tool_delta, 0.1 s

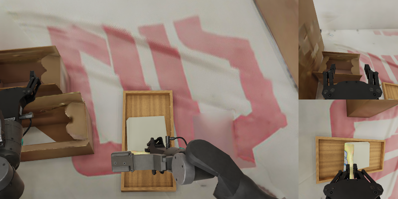R -1 928 272, -35 86 36, -7 -41 91, 9. L -297 727 383, -14 30 94, 99 -4 16, 72. Camera 1034, 0 91 42, 100 0 0

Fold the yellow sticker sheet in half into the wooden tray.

R499493505502501500491
